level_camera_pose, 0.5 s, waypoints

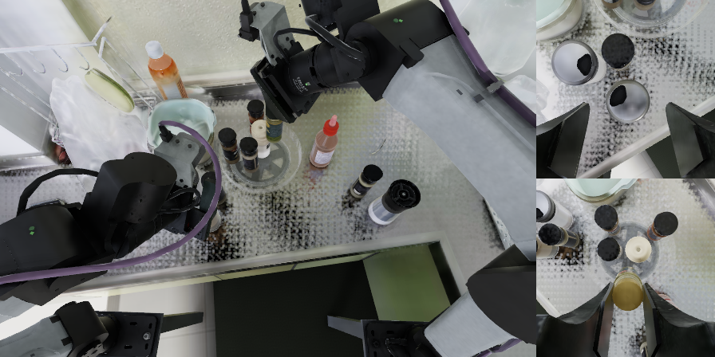R 11 380 319, -60 70 37, 53 0 85, 28. L -139 472 172, 29 70 65, 92 -1 -40, 79. Camera 618, 0 91 42, 100 0 0
R503595330440570537553500585028 L465618293529570565592499460079

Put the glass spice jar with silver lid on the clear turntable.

R501610329445572542561501579012 L467628295528571565592500461079
